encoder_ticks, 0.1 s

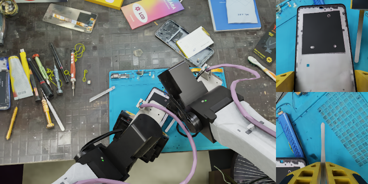R joints 29 87 48 -35 13 66, 277 -119 57, 34 -8 -94, -60 -79 -15, 6. L joints -51 83 32 0 -10 -12, 232 -14 50, 52 -37 -77, -58 -81 -1, 73. Camera 99 15 699, 33 -2 -94, -7 -100 0
2381,3037,2590,1649,2200,2796,6,1465,2996,2411,2044,1932,1910,73

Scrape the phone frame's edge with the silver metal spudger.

2399,3039,2620,1645,2226,2820,0,1465,2996,2411,2044,1932,1910,32
